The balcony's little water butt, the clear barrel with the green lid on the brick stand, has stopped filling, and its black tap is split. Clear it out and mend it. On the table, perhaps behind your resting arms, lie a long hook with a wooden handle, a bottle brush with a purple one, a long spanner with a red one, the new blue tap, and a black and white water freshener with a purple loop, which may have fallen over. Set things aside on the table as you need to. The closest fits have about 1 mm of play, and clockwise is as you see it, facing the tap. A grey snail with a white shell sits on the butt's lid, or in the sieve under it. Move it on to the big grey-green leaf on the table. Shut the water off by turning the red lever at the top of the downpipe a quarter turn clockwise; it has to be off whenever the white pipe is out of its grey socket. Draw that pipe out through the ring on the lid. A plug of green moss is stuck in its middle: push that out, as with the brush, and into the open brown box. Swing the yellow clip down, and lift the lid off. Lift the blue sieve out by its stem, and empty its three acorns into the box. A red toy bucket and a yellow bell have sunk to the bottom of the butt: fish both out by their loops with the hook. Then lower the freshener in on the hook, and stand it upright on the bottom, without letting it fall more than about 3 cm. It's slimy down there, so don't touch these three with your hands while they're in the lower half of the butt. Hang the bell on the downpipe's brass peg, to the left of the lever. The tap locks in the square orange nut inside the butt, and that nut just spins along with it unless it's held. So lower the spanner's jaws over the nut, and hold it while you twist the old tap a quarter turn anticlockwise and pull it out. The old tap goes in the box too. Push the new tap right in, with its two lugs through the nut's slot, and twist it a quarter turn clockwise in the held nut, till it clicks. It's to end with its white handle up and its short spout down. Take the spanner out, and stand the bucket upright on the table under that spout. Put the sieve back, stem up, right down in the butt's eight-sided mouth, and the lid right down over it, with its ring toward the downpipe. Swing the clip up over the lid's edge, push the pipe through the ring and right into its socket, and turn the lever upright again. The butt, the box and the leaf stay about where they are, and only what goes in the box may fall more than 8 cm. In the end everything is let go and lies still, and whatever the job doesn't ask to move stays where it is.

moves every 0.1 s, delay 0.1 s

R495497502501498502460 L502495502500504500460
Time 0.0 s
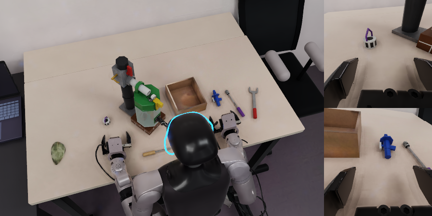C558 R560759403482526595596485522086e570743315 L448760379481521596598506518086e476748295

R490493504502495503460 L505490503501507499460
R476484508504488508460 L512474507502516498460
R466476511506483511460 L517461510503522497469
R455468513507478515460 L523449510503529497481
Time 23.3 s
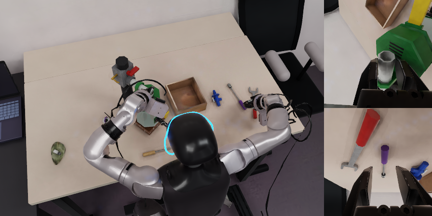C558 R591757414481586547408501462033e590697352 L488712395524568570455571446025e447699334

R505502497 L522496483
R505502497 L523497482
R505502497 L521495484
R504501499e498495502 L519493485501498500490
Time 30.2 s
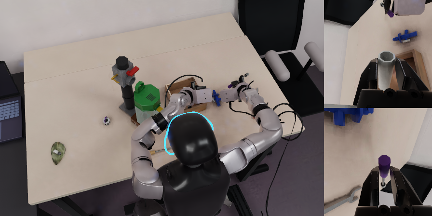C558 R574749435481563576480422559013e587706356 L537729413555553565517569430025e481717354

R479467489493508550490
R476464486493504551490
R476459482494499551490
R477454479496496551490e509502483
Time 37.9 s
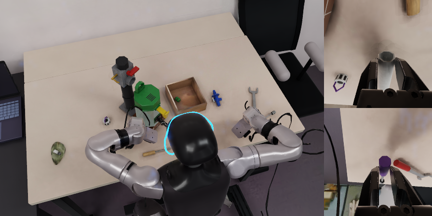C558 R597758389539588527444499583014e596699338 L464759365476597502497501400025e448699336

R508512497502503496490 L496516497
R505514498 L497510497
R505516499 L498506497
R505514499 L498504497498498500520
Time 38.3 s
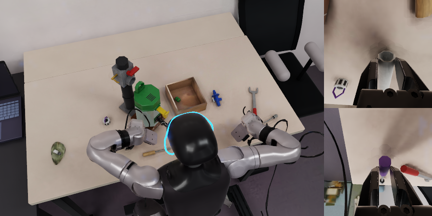C558 R598763388542586528447499585014e596702338 L464763366475597503496502400025e448701337

R505513498 L498504496498498500520
R504510496 L498504496498498500516
R503507496 L498504496
R503504496498501499520 L498504496
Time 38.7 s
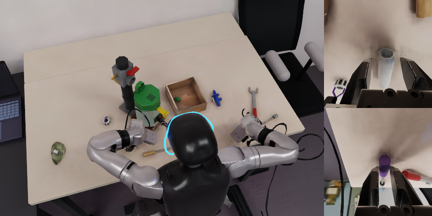C558 R598766389543585529447498585014e596706338 L464763366475597503496502400043e448701337

R502503497499501499520 L498504496
R502502498499501499515 L498504496
R502501498 L498504496
R503501498 L498504496
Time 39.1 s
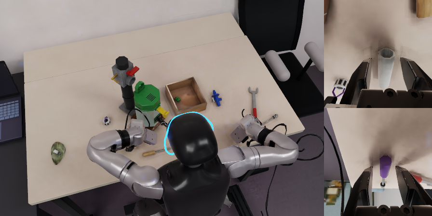C558 R598766388543586528447499585032e596706338 L464763366475597503496503400043e448701337

R503501499 L498503496
R503501499 L498502497
R503501498 L499502498
R502501499 L499501499
R502501499 L498501499
R503501498 L499501498
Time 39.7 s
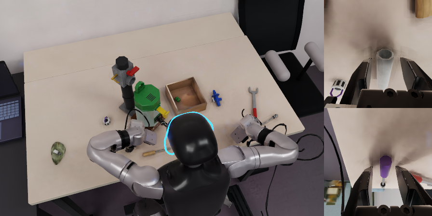C558 R598766388543586528447499585032e596706338 L463764366475597502497502400043e448701337

R502501499 L499501498
R502501499 L499501498
R503501499 L499501499
R503501499 L499501499
R503501499 L499501498
R502501499 L499501498
R502501498 L499501498
R502501498 L499501499
R502501499 L498501498
R503501499 L499501498
R502501498 L499501498
R502501498 L498501498
R502501499 L499501499
R503501499 L499501499
R502501498 L499501498
R501501498 L499501498
R502501498 L499501498
R503501499 L499501498
R502501499 L499501498
R502501498 L499501499
R501501499 L499501498
R500495498 L500495498
R499489496 L501488498
R495480495 L503475499
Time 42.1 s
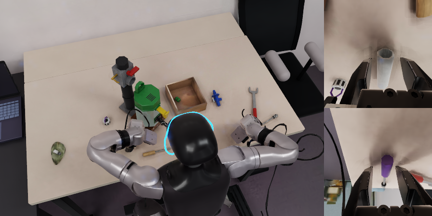C558 R599766387544586527448500585032e596705338 L463763366475597502498502400043e448700337

R491473498 L505466499
R491474500 L506461501501500500514
R492478501 L506461503502500500514
R494482502 L505453512508500502507
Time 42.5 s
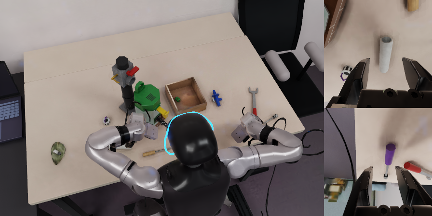C558 R597758385545586525448502585032e596699337 L465750367474597504497503400053e449693336

R495484503 L504445519512500503500
R496488503 L505439523514502504500
R498492501 L505437524514503504500e513464491
R499496500 L510438527513509508500e519464494
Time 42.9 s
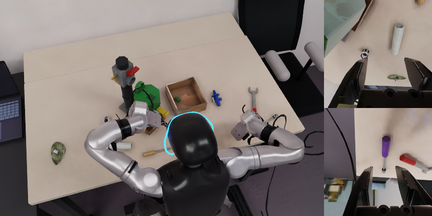C558 R596754385545585527448500585032e596697336 L467730374470593519494518402057e452683335

L514445525508513510500
L520462530501521515500
Re499494503 L524471536498527520500
Re499494503 L523479538497527523500
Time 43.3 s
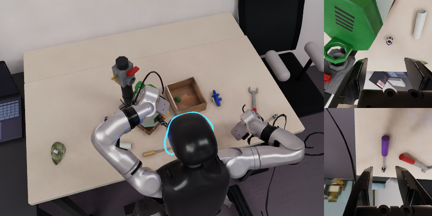C558 R596753385545585527448500585032e596697335 L474712384464587534470524408057e460672335

L517481536498523524500e537489514
R500499502 L508483530499515522500e534489509
L503487524499510519500
L497493516498504512500
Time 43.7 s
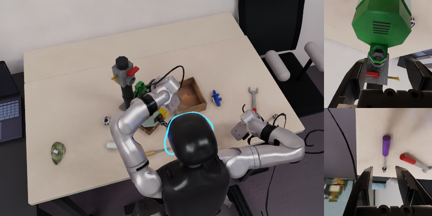C558 R596753385545585527448500585032e596696336 L482706395451575544439508421057e473669341

L496493512500501509500
L494494507501499505500e509496499
L494496504501498503500e506496498
L494497502
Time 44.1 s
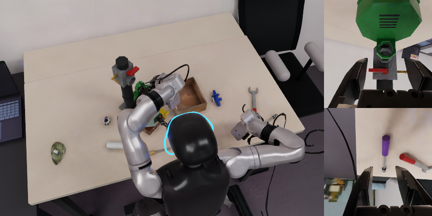C558 R596753385545585527448500585032e596696336 L483705399446571546435500424057e477669343

L495499501
L496498501
L496498501
L496498501
L496498501
L496498501
L497498501
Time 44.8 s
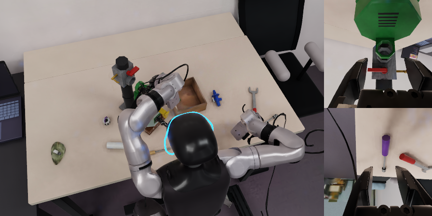C558 R596753385545585527448500585032e596696336 L482705399445571545436500423057e478668343

L498498501
hold
hold
hold
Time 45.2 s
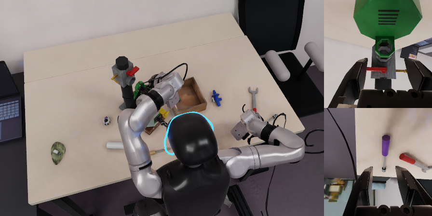C558 R596753385545585527448500585032e596696336 L482704399445571545437500422057e478668343

hold
L498502501
L497505502
L493512506
L489519509500501500500e499503503
L487519511e500503503
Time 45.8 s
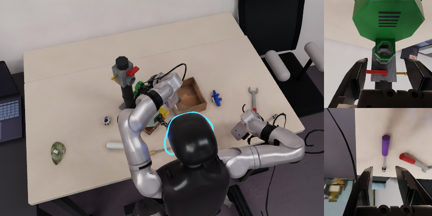C558 R596753385545585527448500585032e596696336 L481707400446571545437500423057e478669344

L487516509
L491513507
L492511506
L495506504
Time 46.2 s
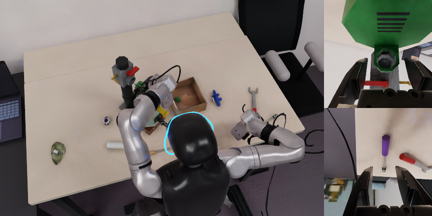C558 R596753385545585527448500585032e596696336 L477712403446571545436500423057e477670345

L497503503
L498500502500500501460
L499501501500500501460
L499501501500500501460
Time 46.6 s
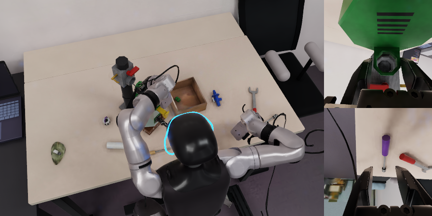C558 R596753385545585527448500585032e596696336 L476713404446571545436501423040e477671345

L499501500500500501463
L499501500500500501463
L499501500500500501463
L499495500
L499489501
L499476501
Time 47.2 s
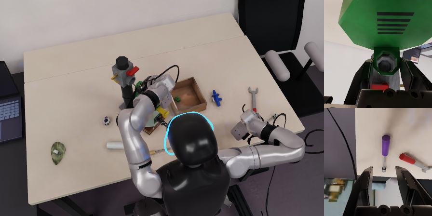C558 R596753385545585527448500585032e596696336 L476713404446571545436500423038e477671345

L500465501e508489492
L496469491496504493490e496486485
L492480480489509487490
R492499502500502505500 L480497469482520485490
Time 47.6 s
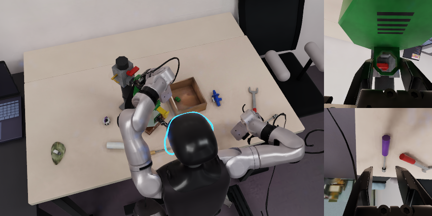C558 R596753385545585527448500585032e596696336 L475702403450574545434501425038e476668342

R483498504500504510500 L476506464480530486490
R462494508500508523500 L463520468484532492490
R447492510499510534500 L455532474489531497490
R434488509497510543500 L442539486496518503490
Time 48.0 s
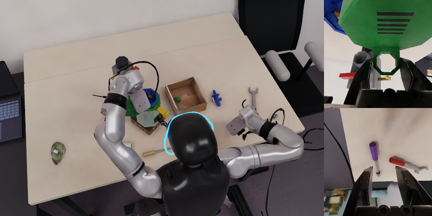C558 R587751388530591527453490588032e596696338 L462706391475589538416500445038e461670334

R429485507494509546500e496497512 L439543495499508505490
R426481506492506548500e495496513 L437543503503498506490
R426477505491505548500 L434542506506492505490
R425473505490502548500 L434540509510489505490
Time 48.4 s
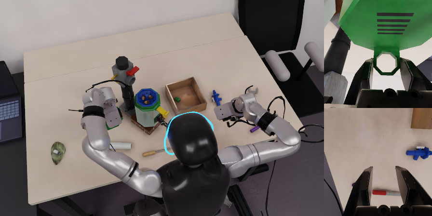C558 R562744393480595523472472592032e594697343 L439723388475589537413496451038e451679331

R427472503488500546500 L433539511514488506490
R428472503485498542500 L435535510517490508490
R429472503482497539500 L436533509519492509490
R430471503480496533500 L448528507517496510490
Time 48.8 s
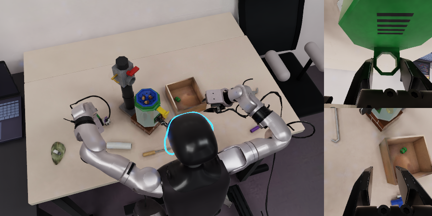C558 R534732395431571512487471595032e590704352 L416740389465582544421499439038e447690331

R430470504480496528500 L458524506514499511490
R432471505481496521500 L478519507510501507490
R434473506483497516500 L489517506506500504490
R445479505487499509500 L496512504503500502490
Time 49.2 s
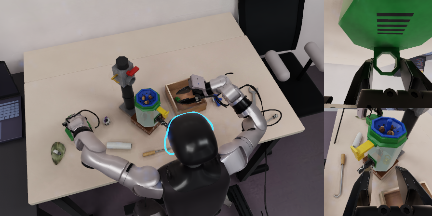C558 R508720397410544494489489599032e576712366 L404752390457573554422500437038e445699332

R453484504490500505500 L498509502
R469490503494501501500 L498503501
R478492501
R489494500 L499500501501499500521
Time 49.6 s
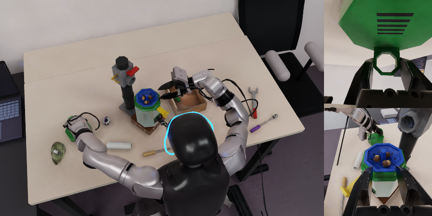C558 R493716399408537490490501599032e564712373 L403755390456571555422500437038e446701333

R493493498 L500500501501499500521
R495493498 L500500500501499500517
R495492497
R495492497502498502500
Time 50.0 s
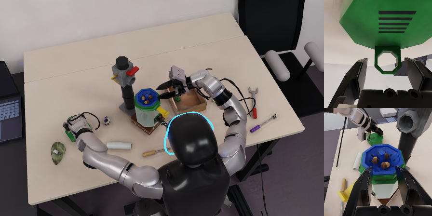C558 R492716400408538491491502600032e562711373 L403755391456571555422500437057e446702333

R495492497502498501500
R495492497502498501500
R496493497502498501500 L501496498
R496493496502498502500 L503491497
